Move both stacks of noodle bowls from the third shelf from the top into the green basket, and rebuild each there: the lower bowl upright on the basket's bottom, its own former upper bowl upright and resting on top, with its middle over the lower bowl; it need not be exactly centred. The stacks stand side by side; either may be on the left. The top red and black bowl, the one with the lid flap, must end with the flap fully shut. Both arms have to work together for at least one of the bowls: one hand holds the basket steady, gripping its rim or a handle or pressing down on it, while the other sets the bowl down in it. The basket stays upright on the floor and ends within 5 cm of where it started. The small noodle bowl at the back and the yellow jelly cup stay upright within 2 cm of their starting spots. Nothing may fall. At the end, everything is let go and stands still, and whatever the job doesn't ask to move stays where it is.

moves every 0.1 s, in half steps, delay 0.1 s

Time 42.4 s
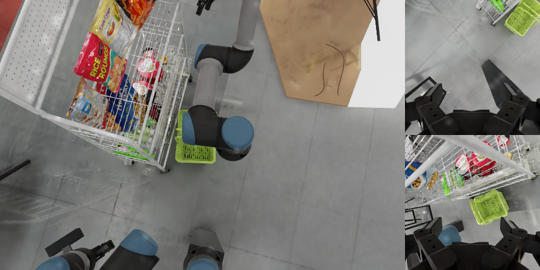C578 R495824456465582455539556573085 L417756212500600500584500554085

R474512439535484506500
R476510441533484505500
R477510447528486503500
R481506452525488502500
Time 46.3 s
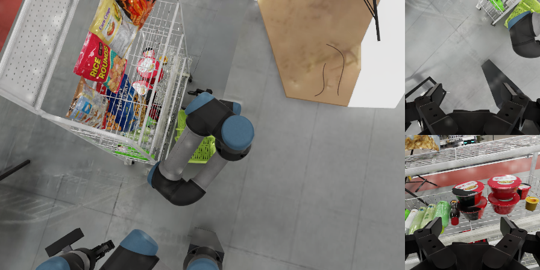C578 R471904384412535531537513592085 L417756212500600500584500554085

R503498503
R503500503
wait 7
R499502503
R498508505498498496500
R494514511496498495500
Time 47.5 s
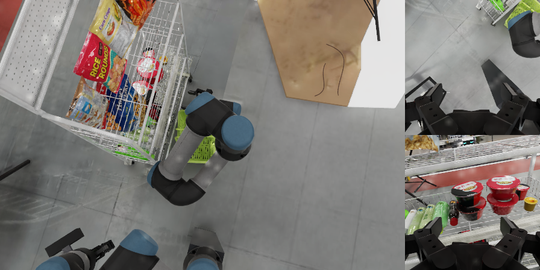C578 R472904385412536531538513592085 L417756212500600500584500554085

R489522516495496493500
R483526521494496496500
R475526524496496495500
R466522528496496495500
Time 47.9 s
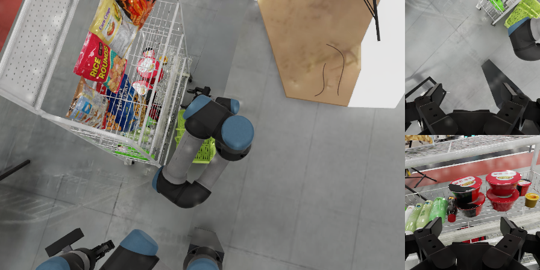C578 R469909389413540528536514592085 L417756212500600500584500554085

R457518527496496495500
R449512524496494500500
R443506518496494502500
R438500514497494503500
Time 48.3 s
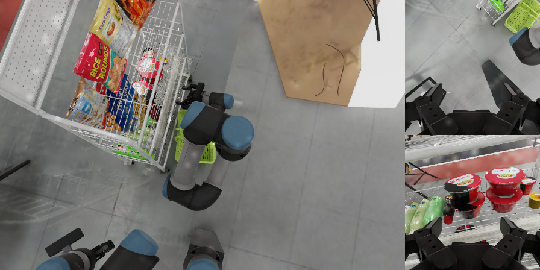C578 R461911394413542525534515593085 L417756212500600500584500554085

R438496507499494503500
R440494502498494505500
R446492497498494505500
R457494497498496505500
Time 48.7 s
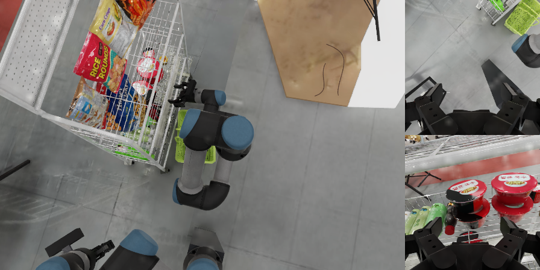C578 R450910395411540521530517594085 L417756212500600500584500554085

R472496497
R488500497
R496500495
R498502496
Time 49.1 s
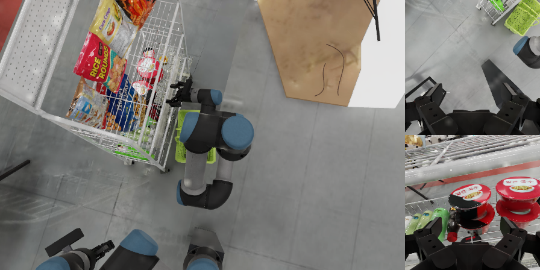C578 R448909395411540521529517594085 L417756212500600500584500554085

hold
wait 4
R496502500
R491504508503498501500
R484508518504498500500
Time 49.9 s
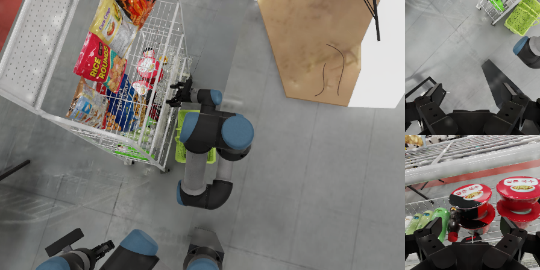C578 R447910395410539520529517594085 L417756212500600500584500554085

R475512528509498500500
R466514532510498502500
R457512536512496503500
R450508535513494505500
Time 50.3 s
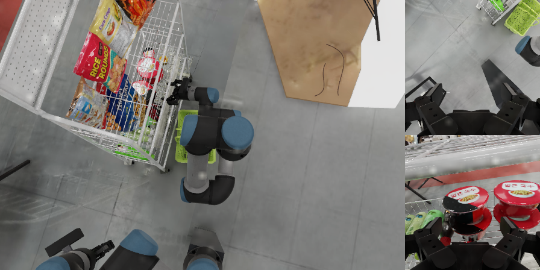C578 R441912400409537521527512596085 L417756212500600500584500554085

R444504531514494507500
R439502526513494510500
R438498518511494510500
R440496513511492510500
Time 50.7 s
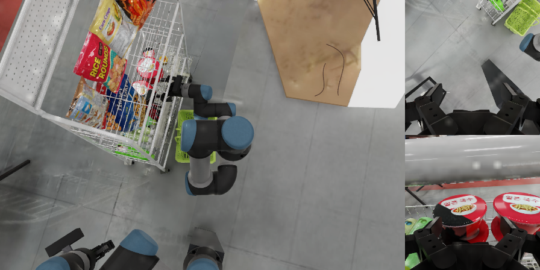C578 R431912405407530521523505597085 L417756212500600500584500554085

R444494507511492510500
R451492504508492509500
R461492500508494508500
R476494500504496505500
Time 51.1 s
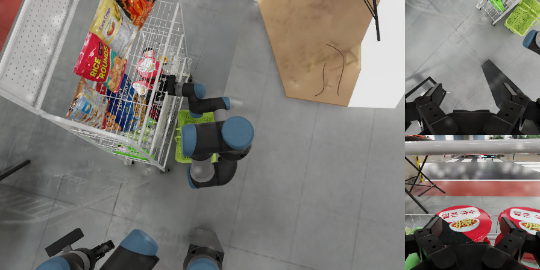C578 R422911406404523518518500598085 L417756212500600500584500554085

R489498500
hold
hold
hold
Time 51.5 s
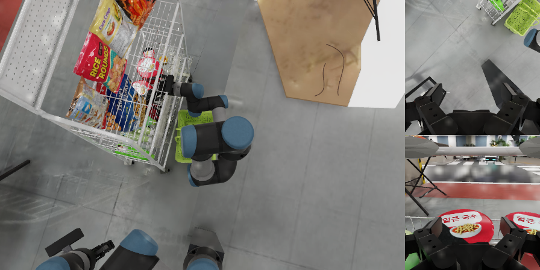C578 R421911406404522517518500598085 L417756212500600500584500554085

hold
R484508503499502498500
R443526509499504494500
R391540515499508494500
R352536512501510497500
R351518504499510503500
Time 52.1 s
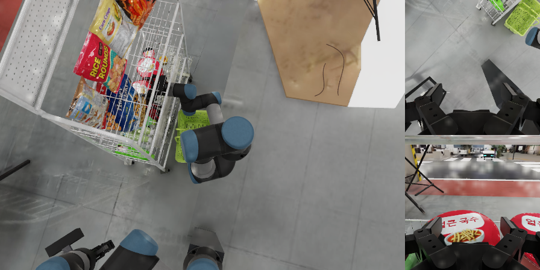C578 R401917408406525522522499597085 L417756212500600500584500554085

R389504496500508504500
R448498496
R487498499
hold
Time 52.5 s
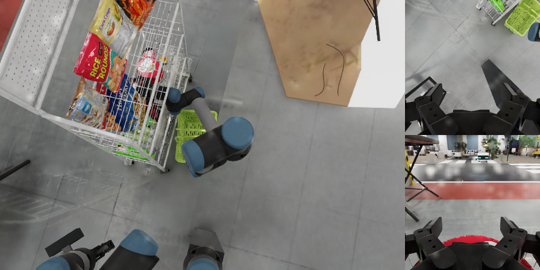C578 R390917407406523524525500597085 L417756212500600500584500554085

hold
hold
R501500502500500500460
R501500502500500500460
R501500502500500500460
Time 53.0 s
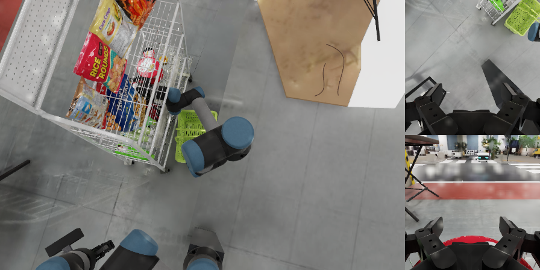C578 R390918407406523524525500597066 L417756212500600500584500554085

R501500502500500500476
R501500502500500500492
hold
hold
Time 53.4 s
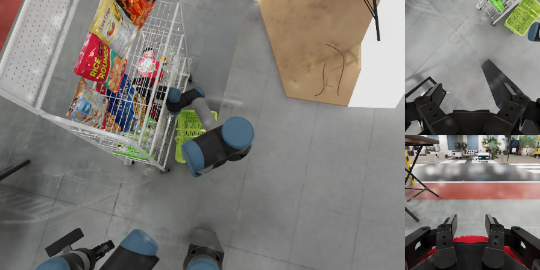C578 R390918407406524524525500597042 L417756212500600500584500554085

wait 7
R500502500
R500504500499500498500
R500506500498500496500
R502504499
R502504499498500496500
R501504497
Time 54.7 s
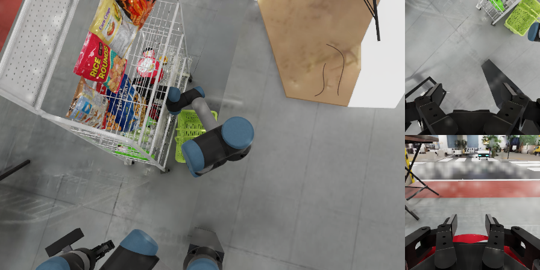C578 R391918408406525524525500597042 L417756212500600500584500554085

R501506497
R500506496501500497500
R500506496
R500506496
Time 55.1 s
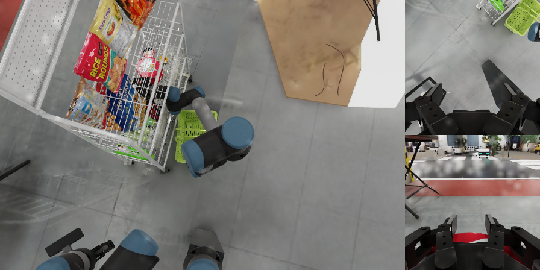C578 R391919408407527524525500597042 L417756212500600500584500554085

R502506495
R500506496
R500500500
hold
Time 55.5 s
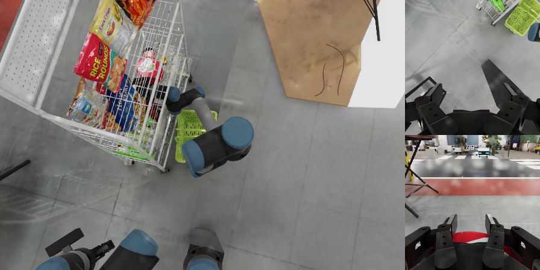C578 R391920408407527524525500597042 L417756212500600500584500554085

hold
hold
R511500495
R523500492
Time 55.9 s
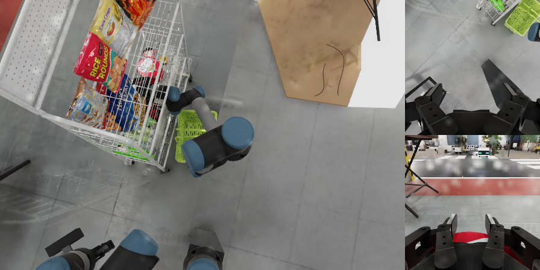C578 R391919408407527524525500597042 L417756212500600500584500554085

R533500490
R526500491
R525500491
R523500492
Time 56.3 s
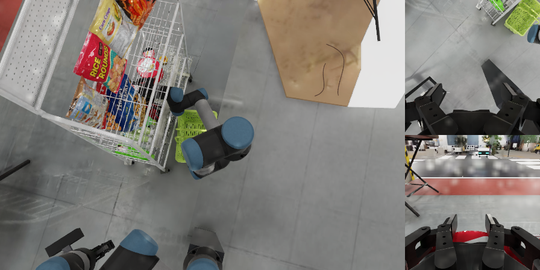C578 R396919407407527524525500597042 L417756212500600500584500554085

R525502491
R523502492
R521502493
R520502491
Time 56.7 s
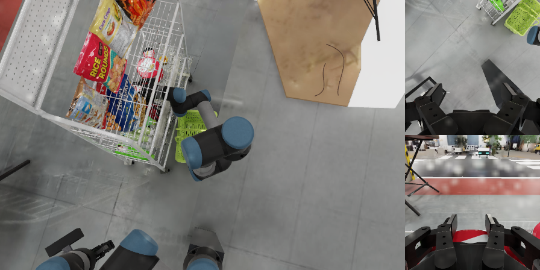C578 R400919406407527524525500597042 L417756212500600500584500554085

R518502492
R517502493
R515504494
R513504494
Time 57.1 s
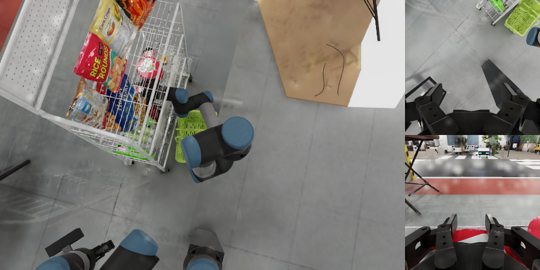C578 R402919405407527524525500597042 L417756212500600500584500554085

R513502494
R513502494
R510504493
R508504494
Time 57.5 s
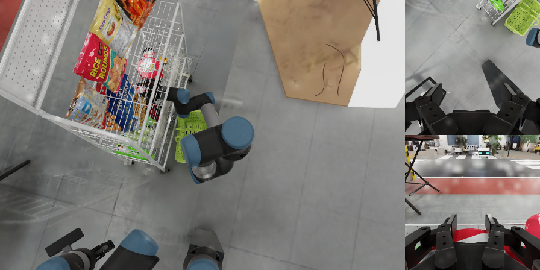C578 R404919405407527524525500597042 L417756212500600500584500554085

R508504494
R508502494
R507504495
R503504497
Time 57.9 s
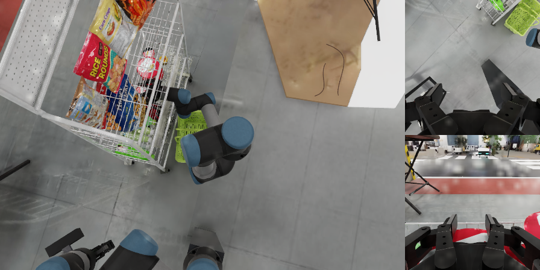C578 R405919405407527524525500597042 L417756212500600500584500554085

R503494497501500502540
R503484497499500503540
R501484497499500503540
R501494497498502501527
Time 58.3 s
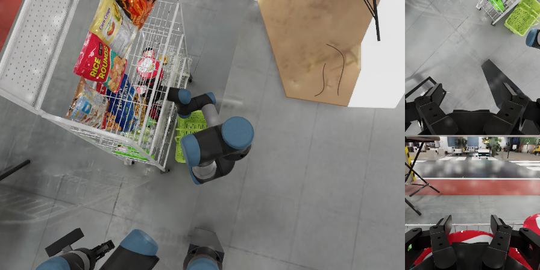C578 R405917405406526524525500597077 L417756212500600500584500554085

R501500497500502500515
hold
hold
R498500496
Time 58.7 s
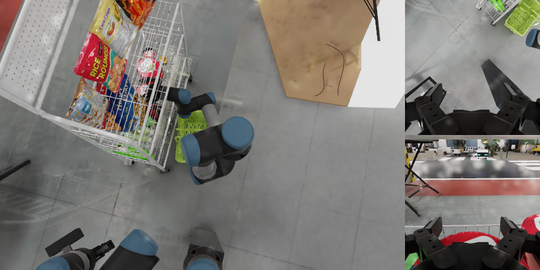C578 R405917404407526525525500597085 L417756212500600500584500554085

R498500496
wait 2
R515500495502500499500
R552498490508502494500
R595494483514504487500
R621482473520504485500
R623470466521504484500
